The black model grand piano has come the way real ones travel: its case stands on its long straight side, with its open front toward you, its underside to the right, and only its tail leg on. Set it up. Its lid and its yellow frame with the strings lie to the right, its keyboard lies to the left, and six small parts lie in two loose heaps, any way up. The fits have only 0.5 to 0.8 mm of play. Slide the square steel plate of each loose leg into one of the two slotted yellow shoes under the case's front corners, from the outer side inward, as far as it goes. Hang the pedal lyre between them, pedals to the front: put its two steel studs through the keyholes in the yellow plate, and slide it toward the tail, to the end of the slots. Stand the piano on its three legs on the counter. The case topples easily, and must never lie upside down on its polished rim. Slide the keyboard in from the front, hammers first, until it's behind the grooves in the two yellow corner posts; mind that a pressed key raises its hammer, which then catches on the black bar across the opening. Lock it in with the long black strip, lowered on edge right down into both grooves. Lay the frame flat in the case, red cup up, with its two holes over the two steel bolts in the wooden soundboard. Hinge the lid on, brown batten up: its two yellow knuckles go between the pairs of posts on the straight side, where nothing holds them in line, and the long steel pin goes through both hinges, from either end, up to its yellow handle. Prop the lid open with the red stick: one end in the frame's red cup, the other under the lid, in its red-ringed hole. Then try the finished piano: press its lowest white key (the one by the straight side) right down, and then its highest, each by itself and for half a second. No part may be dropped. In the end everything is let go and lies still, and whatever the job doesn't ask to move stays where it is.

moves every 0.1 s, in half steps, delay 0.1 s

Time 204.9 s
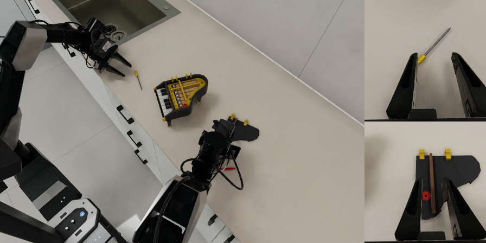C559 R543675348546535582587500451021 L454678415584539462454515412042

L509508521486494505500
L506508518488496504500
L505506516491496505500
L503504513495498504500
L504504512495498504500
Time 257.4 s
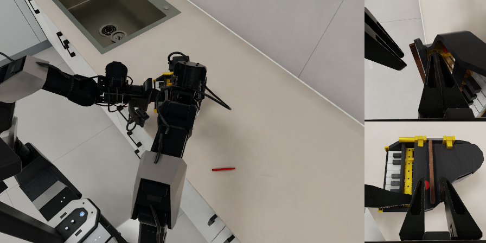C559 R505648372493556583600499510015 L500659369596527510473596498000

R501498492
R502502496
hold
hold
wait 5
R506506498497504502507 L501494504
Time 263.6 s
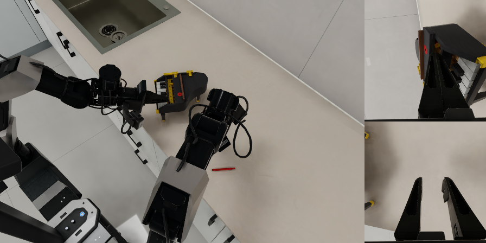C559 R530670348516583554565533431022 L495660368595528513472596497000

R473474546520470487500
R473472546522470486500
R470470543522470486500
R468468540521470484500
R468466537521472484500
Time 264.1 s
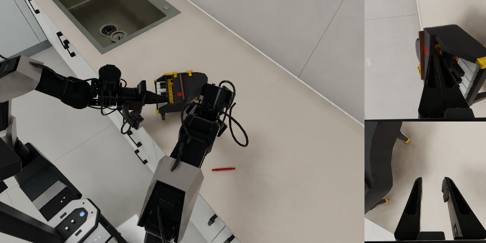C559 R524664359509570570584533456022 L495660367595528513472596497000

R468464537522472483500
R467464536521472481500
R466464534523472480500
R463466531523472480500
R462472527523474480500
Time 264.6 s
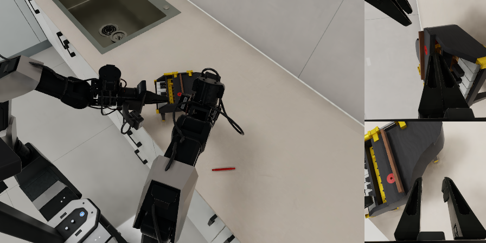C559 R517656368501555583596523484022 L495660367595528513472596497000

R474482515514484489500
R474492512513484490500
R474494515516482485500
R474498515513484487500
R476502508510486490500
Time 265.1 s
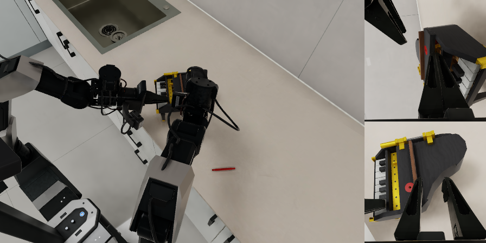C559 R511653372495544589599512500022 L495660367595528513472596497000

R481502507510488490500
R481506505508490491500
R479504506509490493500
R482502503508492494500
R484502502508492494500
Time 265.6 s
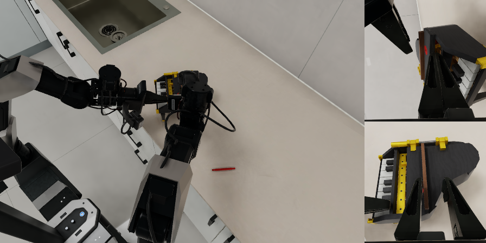C559 R508655374491538592600504508022 L495660367595528513472596497000

R484500502508492494500
R487500500505494496500
R492498499
R494496499
R496494501
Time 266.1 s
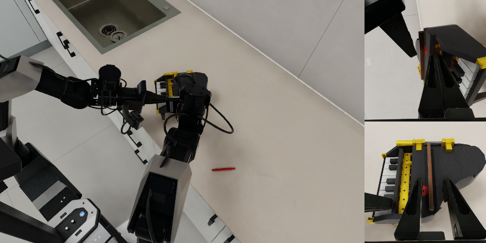C559 R507655374488536593599501512022 L495660367595528513472596497000

R496496501
R494496499
R496496501
R497498500
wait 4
R501506507
R501512514
R500512513
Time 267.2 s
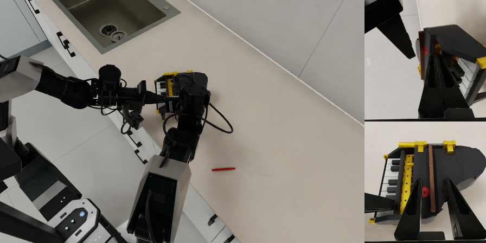C559 R506655374488535593599501513022 L495660367595528513472596497000

R500516513497502500500
R500512513
R501512514
R501514514
R501514514
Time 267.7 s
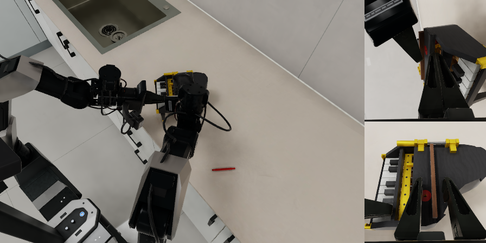C559 R506658377488536593599501512022 L495660367595528513472596497000

R501512512
R501510512
R502506509
R502504506
R501504502
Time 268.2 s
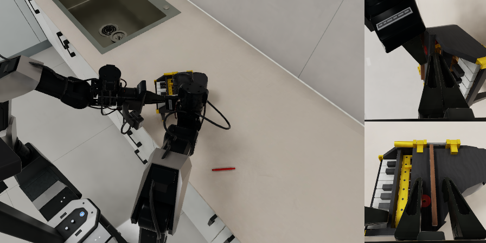C559 R506659379488535593599500513022 L495660367595528513472596497000

hold
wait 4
R501502502499500498478
R501502502499500498478
R500502500500500500490
hold
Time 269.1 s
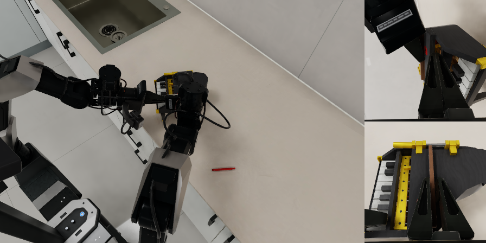C559 R506659379489536593599500512005 L495660367595528513472596497000

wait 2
R500496500496500498496
R500494500492500499496
R500490500483500498496
R501486502478500497496
R501484504475500497496
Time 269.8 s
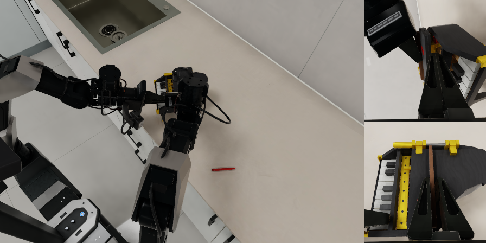C559 R506657379489545589599500512005 L495660367595528513472596497000

R501484507475500497496
R501488507480500497496
R499492506489500499496
R501496504
hold
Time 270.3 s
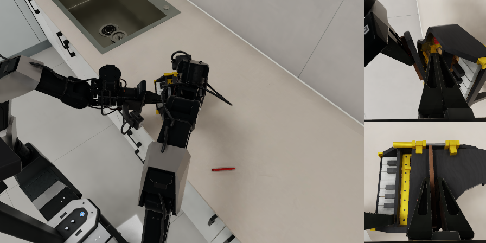C559 R506655380490557581599501512005 L495660367595528513472596497000

hold
hold
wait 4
L504500502
L510502503
L518500504
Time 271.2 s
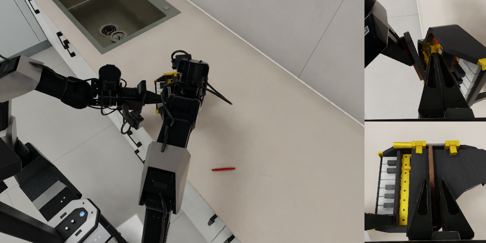C559 R506655380490557581599501512005 L496659368595527513473596497000

L522502506
L522502506
L514500505
L511500501
L513502500
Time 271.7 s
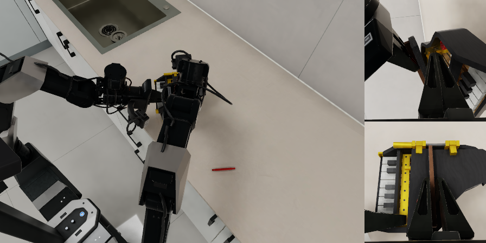C559 R506655380490557581599501512005 L499659368595527513473596497000

L516502501
L513504500
L510502500
L508502501
L506502501
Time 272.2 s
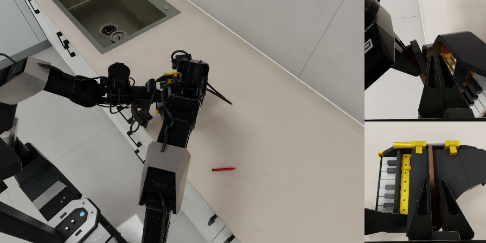C559 R506655380490557581599501512005 L502659368595527513473596497000

L503504500
hold
hold
hold
hold
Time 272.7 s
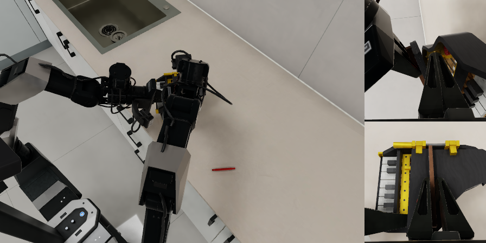C559 R506655380490557581599501512005 L502659368595528513473596497000

hold
hold
L504500499
L508500501
L507500499
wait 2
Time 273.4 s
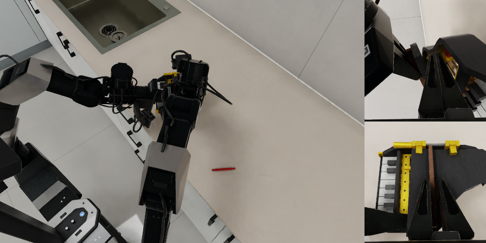C559 R506655380490557581599501512005 L503659368595528513472596497000

hold
R500500500500500500514
R500500500500500500512
R500500500500500500509
hold
hold
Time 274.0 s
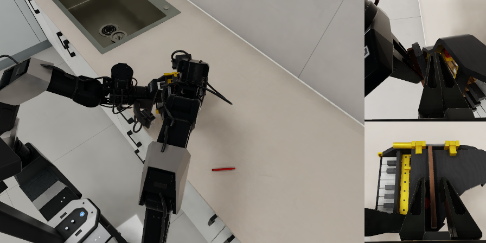C559 R506655380490557581599500512015 L503659368595528513472596497000

hold
R503492490
R505486481
R507476464
R508462451
R507466457
R506472468
R502488483
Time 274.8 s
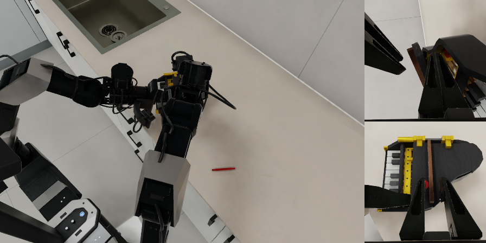C559 R507647372490556582599499512015 L503659368595528513472596497000

R504498492
R502504496
R500504497
R500504497
R502504499
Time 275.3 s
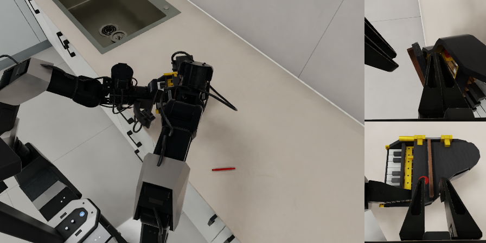C559 R507647371490557582599500512015 L503659368595528513472596497000

hold
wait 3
R501492489
R503484478
R507472457498502501507
R510460441500504503507
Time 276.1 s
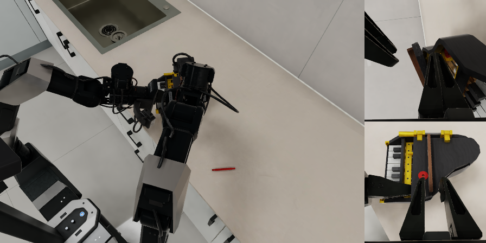C559 R507646367490558581599501512018 L503659368595528513472596497000

R519482450493514508500 L496496505
R527506464485524514500 L496492511500502497500
R529530475481528517500 L493486518501500494500
R530542480479528519500 L491480527501498492500
R530540480482530516500 L492478532501500492500
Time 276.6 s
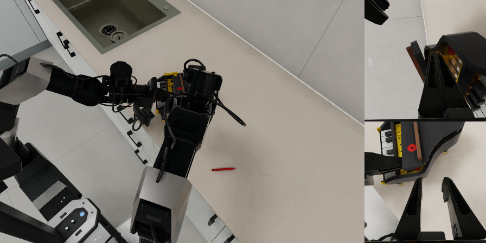C559 R513648358496566575599513493022 L503657370596525513476597497000

R530538477482530516500 L493480533501500492500
R528534474482530516500 L495484536502498493500
R529534472482530516500 L496486534504498492500
R526534472484530515500 L497488535503500490500
R526534472484532515500 L497492535501500492500
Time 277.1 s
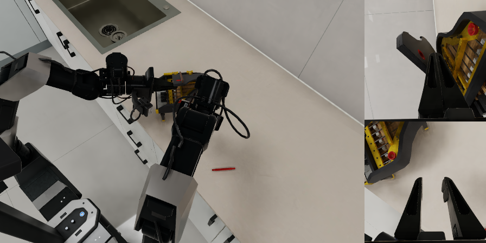C559 R520656352504576565591524465022 L502652377598517513483599498000

R524532469483532513500 L495498529
R526532468483532513500 L496504521500498497500
R524532469484532512500 L497506510
R526530468483532511500 L498506507
R521530466483532511500 L498506504
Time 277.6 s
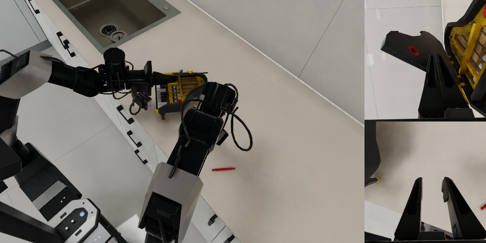C559 R526663343511585551574527438022 L502651381598514513487599498000

R523530464483532511500 L498506504
R520524464486532508500 L498504504
R522524463486532508500 L498504504
R519522463486532508500 L500504503
R519522460485534507500
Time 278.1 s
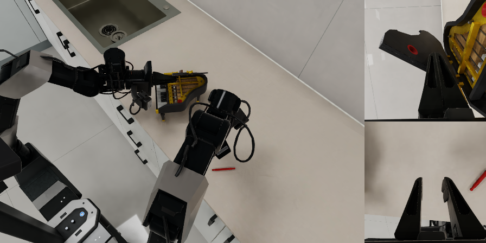C559 R531669335516592536551524417022 L501651381598514514486599498000

R518522461485532507500
R517522459485532507500
R515520461485530504500
R513516465487526503500
R510514474490520503500
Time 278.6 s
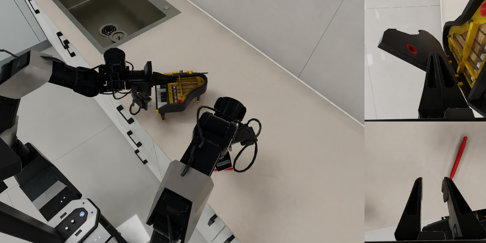C559 R534674326519596521526516405022 L501652381598514514486599498000

R508510478491518502500
R507508482493516501500
R506506485496512501500
R506506485496512501500
R505506486494510499500
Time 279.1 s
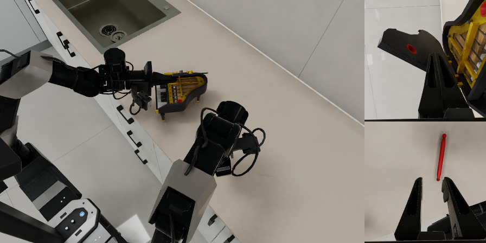C559 R536675321520597514513511402022 L501652381598514514486599498000

R505504486494510499500
R503504488496510501500
R504504492496506501500
R503502498
hold
